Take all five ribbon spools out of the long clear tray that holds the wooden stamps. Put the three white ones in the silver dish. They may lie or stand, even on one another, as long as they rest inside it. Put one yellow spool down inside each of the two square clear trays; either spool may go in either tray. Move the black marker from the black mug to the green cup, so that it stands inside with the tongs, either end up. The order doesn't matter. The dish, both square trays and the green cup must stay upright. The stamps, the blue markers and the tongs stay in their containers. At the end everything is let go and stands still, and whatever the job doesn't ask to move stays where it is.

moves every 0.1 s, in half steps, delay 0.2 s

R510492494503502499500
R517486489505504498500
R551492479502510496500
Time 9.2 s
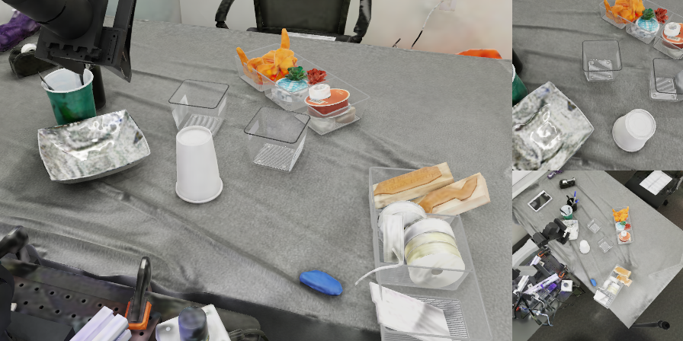C538 R443585413523568570595500470074

R583504470498514495500
R622524464492512494494
R643538461486506493494
R659550462483494494495
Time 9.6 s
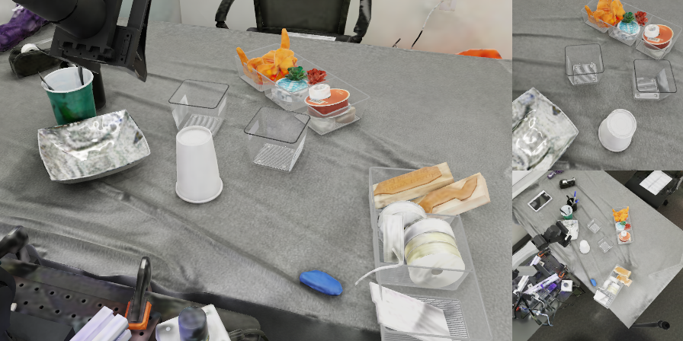C538 R455583408532566568592498460069

R661558466481482493500
R662554468488470489493
R660546472494460486500
R661544475498454481494
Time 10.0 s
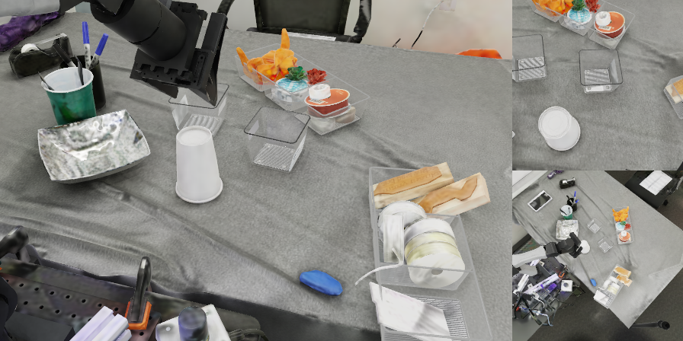C538 R484589399537571560589491456063

R663546476501450480500
R660552476505450478500
R660558476507452477500
R649574477507458481500
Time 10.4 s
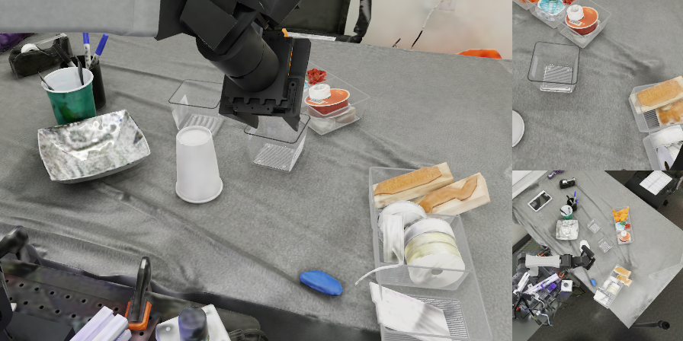C538 R512595392534568565594483469055

R638588481507464486500
R610594487506474492500
R589596489505480498500
R556576495504486502500
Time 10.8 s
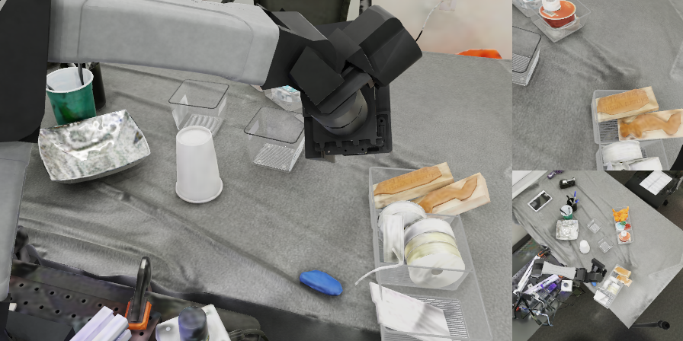C538 R537606386531564571595476480055

R541558499504490502500
R519540498503494504500
R509530500503494504500
R503530499502496505500
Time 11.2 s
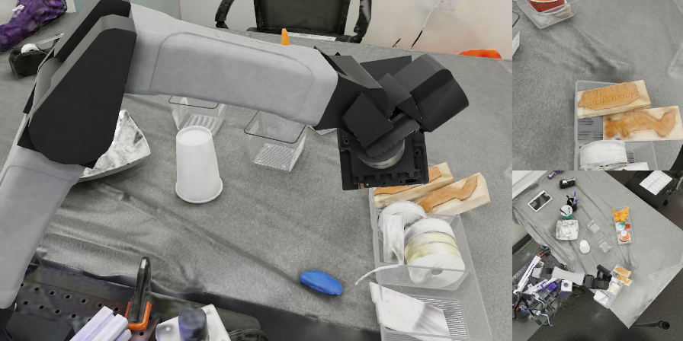C538 R544613385529563572596475483055

R501534498502496505500
R500536496501496507500
R500538496501496507500
R500534496501498507500
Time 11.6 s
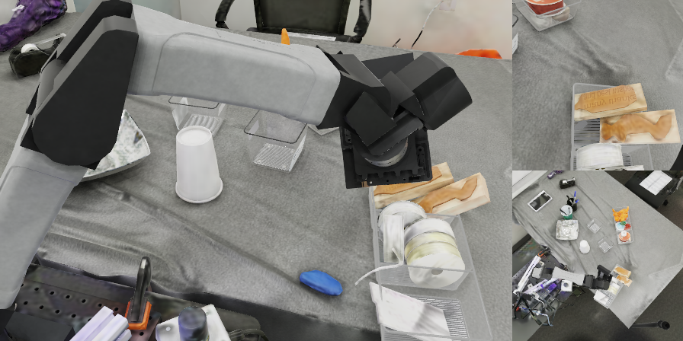C538 R545612386529562573595475484055

R497524496
R496508498
hold
hold
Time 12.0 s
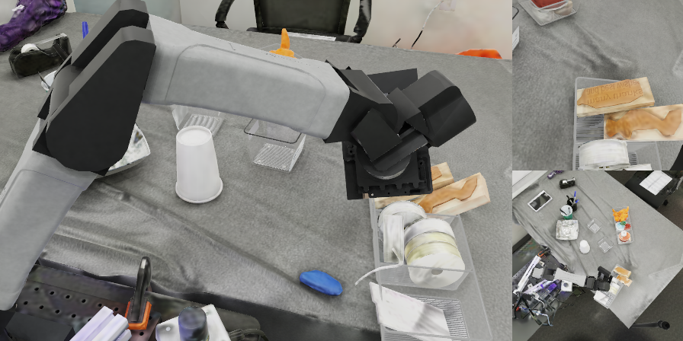C538 R545616385526563573596477485055

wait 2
R501508489499502502500
R502514479498504504500
R504532471498506508500
R504550466496508512500
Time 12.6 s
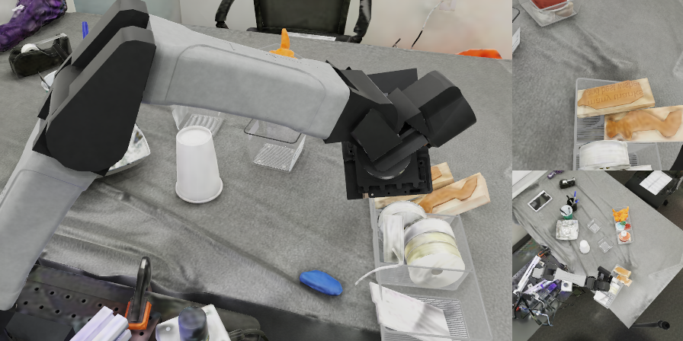C538 R545616384526562573596477485055

R499562470497506514500
R496568478496506516500
R493560483497504514500
R493550487496502512500
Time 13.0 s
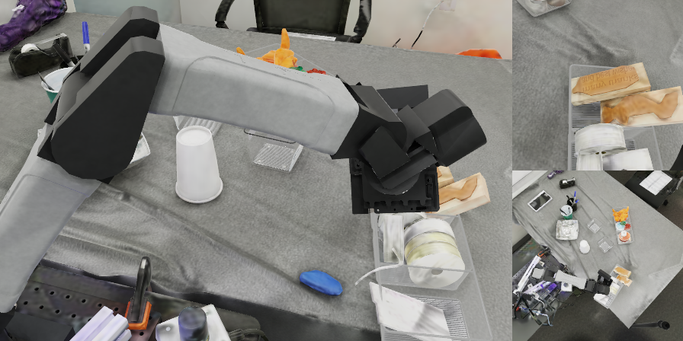C538 R547622380527564572596481481055

R491536491497502510494
R492528494498502508494
R493520496497502505491
R493518496
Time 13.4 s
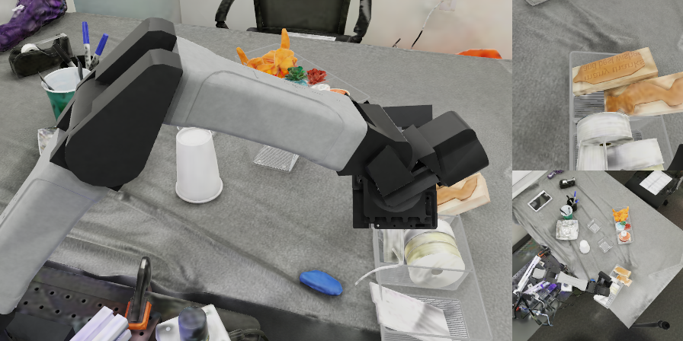C538 R547626378525565571597484481045

R493518496497502505491
R493518496
R493518496497502505489
R493516496
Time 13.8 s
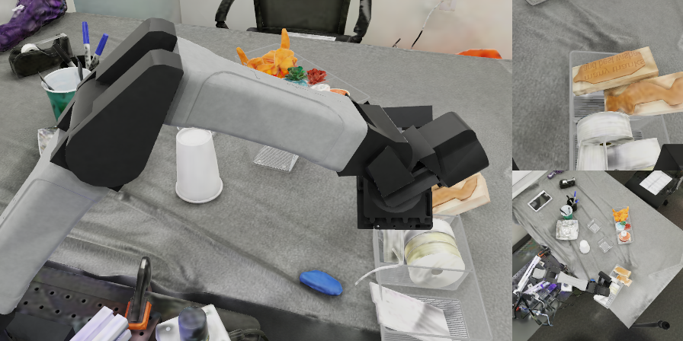C538 R547626378525565571597484481035

R493514496498502504489
R496510495
R499504497499500502473
R496504498499500502476
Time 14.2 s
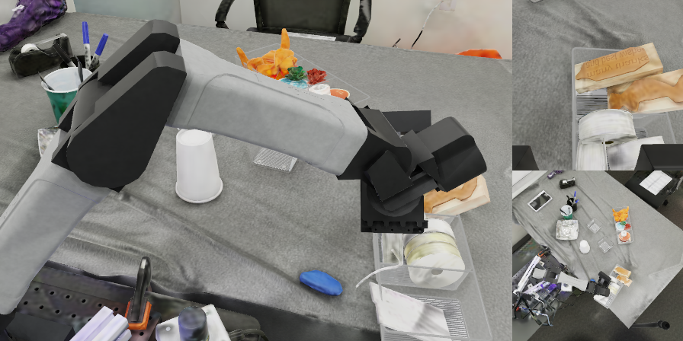C538 R546627378525566571597485481025

R497502496499500502479
R497502496499502502479
R498492499500500500479
R499484502499500497490
R498454508500498491490
R499426515503498486490
R494388529505494478490
R491352540507492470490
R462316557507490465490
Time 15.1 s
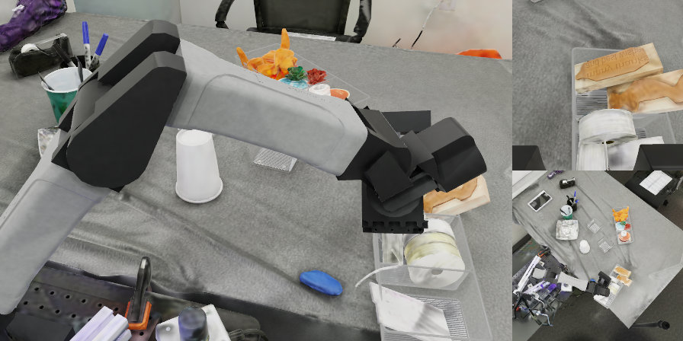C538 R546627378525566571597485481022

R432298575507488465490
R389322589504486475490
R365356593503486486490
R347400584499488497490
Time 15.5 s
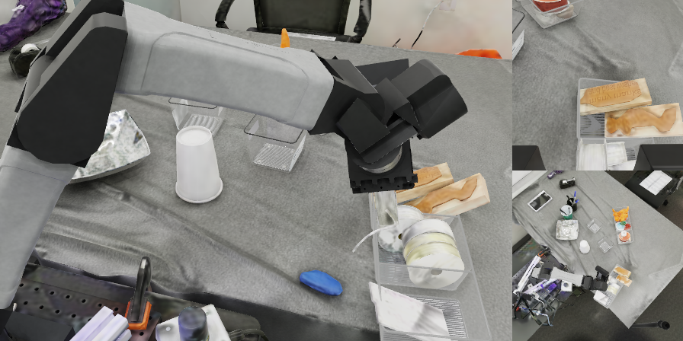C538 R538606387529561574595472486022

R340426575495492504490
R337442569494494508490
R334446566492494507490
R335450564492492507490
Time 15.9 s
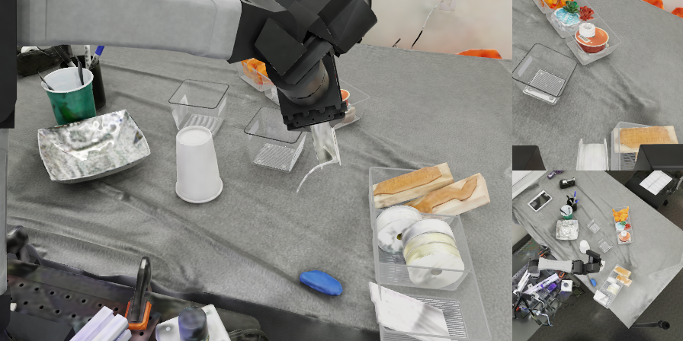C538 R514597402521563575596473496022

R336456562492492507490
R337466560490490506490
R336474558489490508490
R337482556487490507490
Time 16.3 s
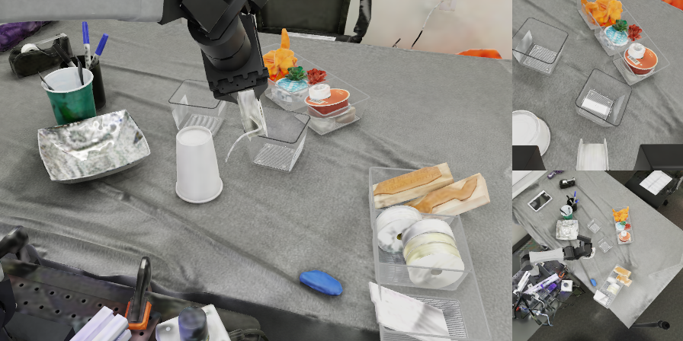C538 R488594415510568572597478507022

R340486553487488507490
R341492551487488504490
R343498552485486503490
R347508557483484503490
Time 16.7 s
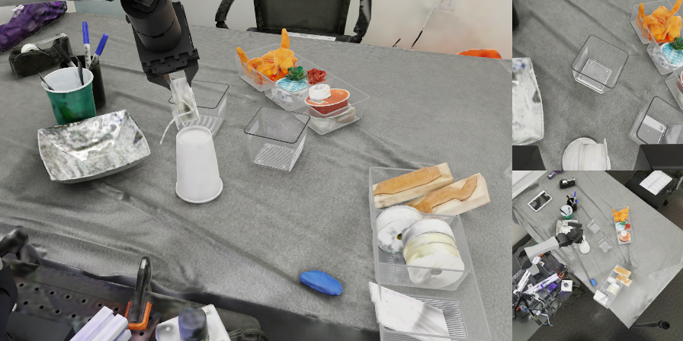C538 R461597427498575567596483521022

R355520565483484503490
R371532567482486500490
R380540564482486500490
R403536554485488499490
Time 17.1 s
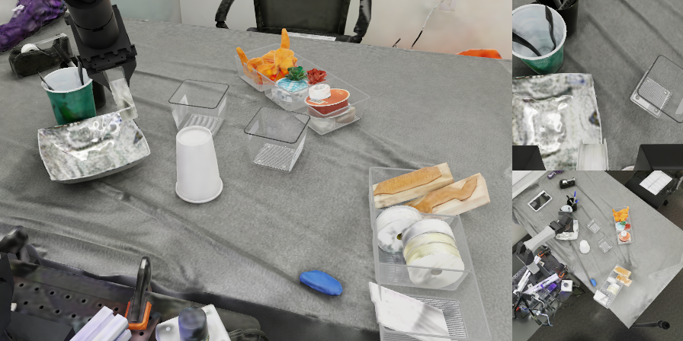C538 R435605437488582556593489536022

R420532547489488499490
R447512534496492498490
R463494528501496498490
R479476523
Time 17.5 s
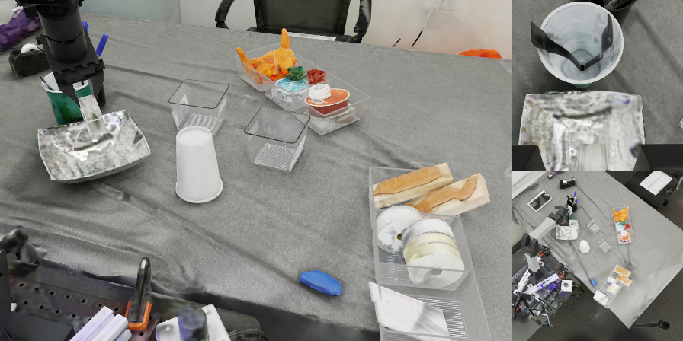C538 R420617444483588545589494545022

R486466522507500499490
R489464517509500500490
R490466515507500499490
R491468513507500499490
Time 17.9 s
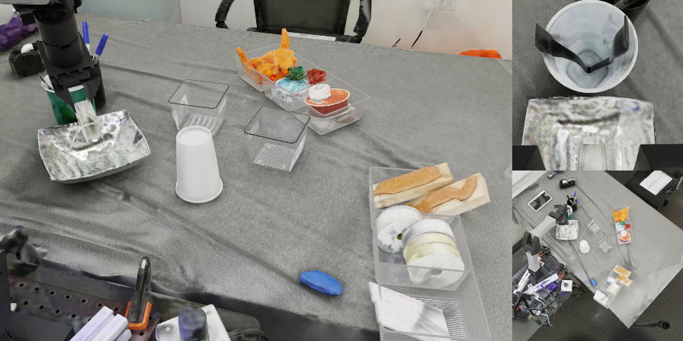C538 R419618445483588544589494546022

R489468512507500499490
R490472511507500499490
R492480507
R497486501
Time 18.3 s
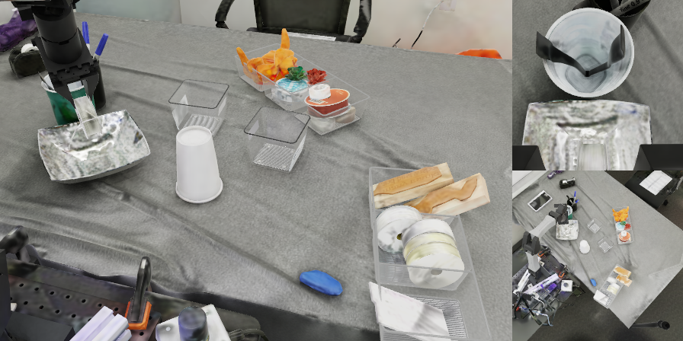C538 R418616446483587546589493546022

R502488501
R502490501
R502490501
R502492501
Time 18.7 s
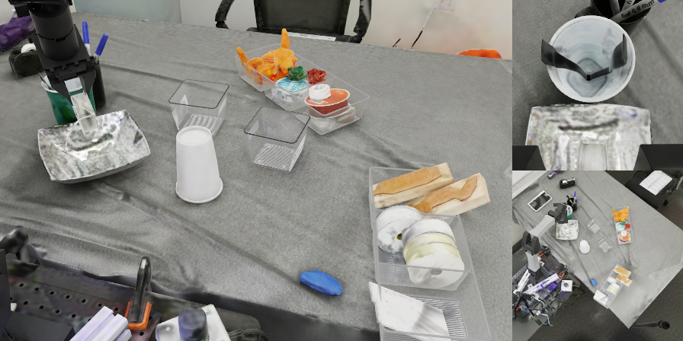C538 R418615446484587546589493546022

R502492501
R502492501
R500492500
R500492500
R500492500
R502492501
R500494500
R500494500
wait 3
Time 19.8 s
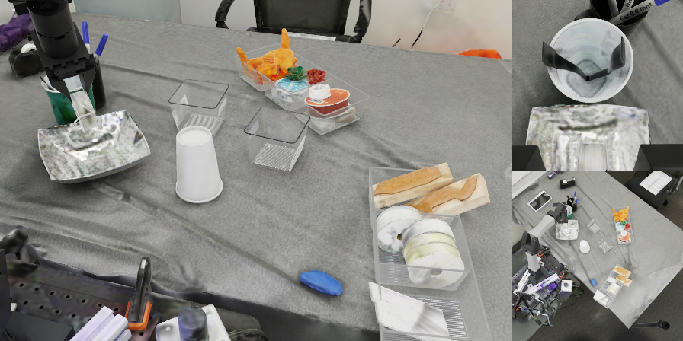C538 R418614447484587547589492546022

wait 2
R501514498496500500490
R502524496493500501490
R505548494487500500490
R505574491479500501490
R505590489477500502490
R505606487472500502490
R507602486472500502490
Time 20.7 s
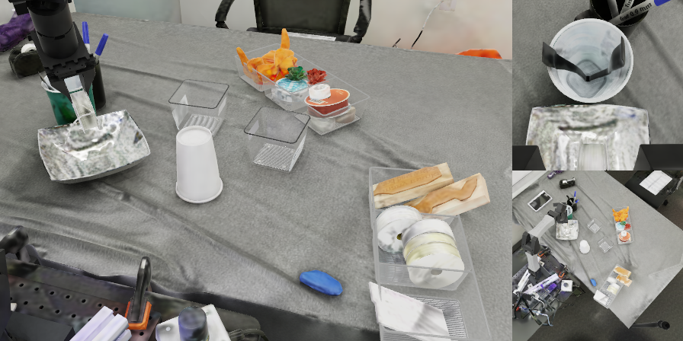C538 R418616446484588545589493546022

R508590484475502501490
R509576487479502501490
R509566487481502502490
R508556488486502502490
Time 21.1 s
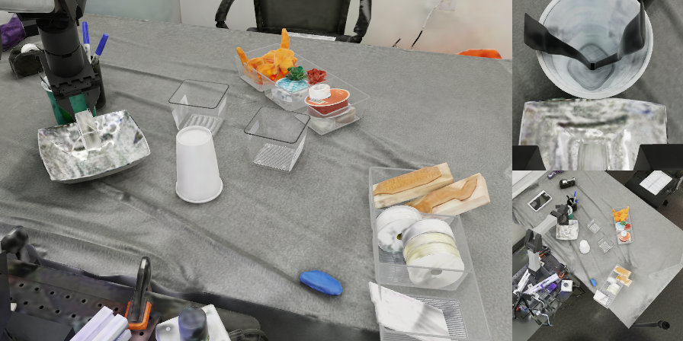C538 R418625445484591537589497546022

R510552489486502502490
R510546489488502501490
R509546491488502501490
R507546490488502501490
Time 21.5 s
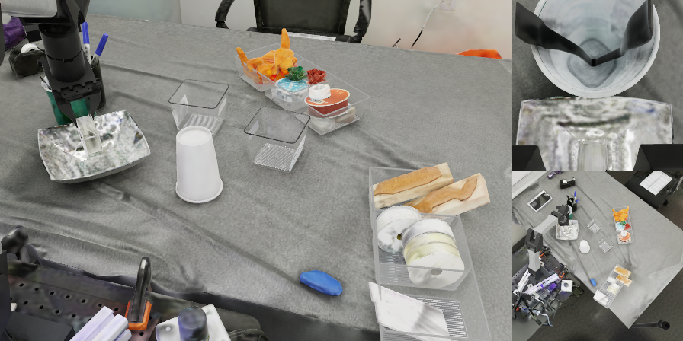C538 R418626445484592536589498546022

R507546490488502501490
R507542490488500501490
R505528494493500501490
R502510496
hold
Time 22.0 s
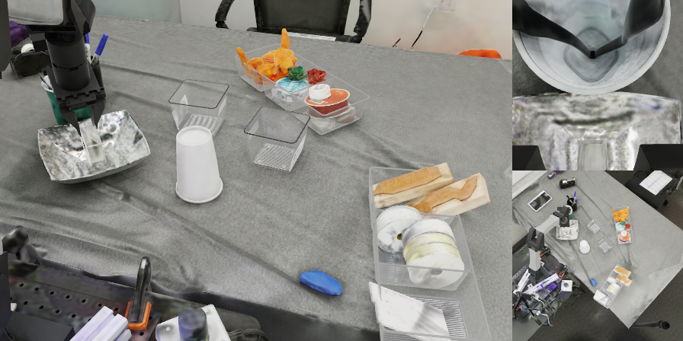C538 R419632444484594532589500545022

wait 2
R498498499500500500514
R498498499500500500509
R498498499500500500509
hold
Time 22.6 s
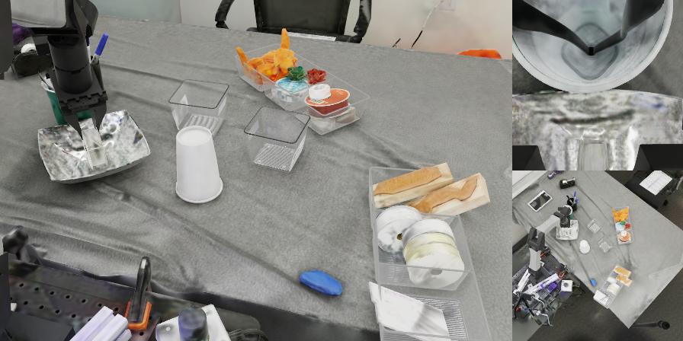C538 R419632444484594531589500545035

R499486502503500499500
R498476504507500499500
R496444507513498500500
R494410512522498500500
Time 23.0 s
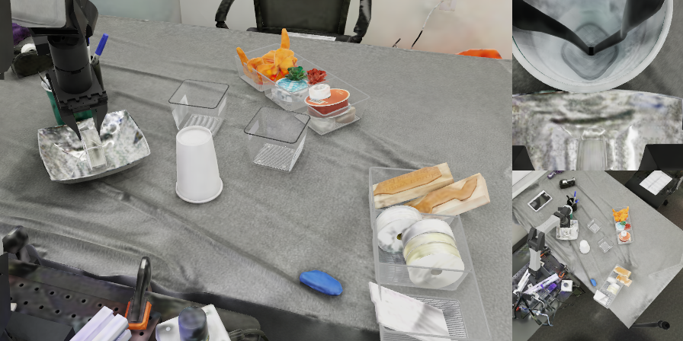C538 R419632444484594531589500545030

R506364510537504499500
R520328506547510497500
R568336481548530493508
R616366467546548494508
R655416451538566492510
